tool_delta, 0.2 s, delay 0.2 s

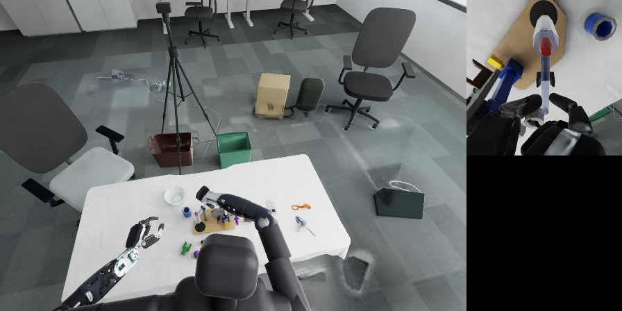R -133 1026 529, 15 96 23, -80 -1 60, 10, tips 17 24 127, 21 66 145, 6 38 86, -11 34 83, -29 33 81. L -323 942 398, 54 39 75, -58 -48 66, 23, tips -34 12 128, -33 67 144, -11 34 84, 6 36 82, 22 39 80. Camera 1186, 0 78 63, 100 0 0

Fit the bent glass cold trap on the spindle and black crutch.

R500500500500500500518t500496500i500504501 L500500500500500500507t500500500
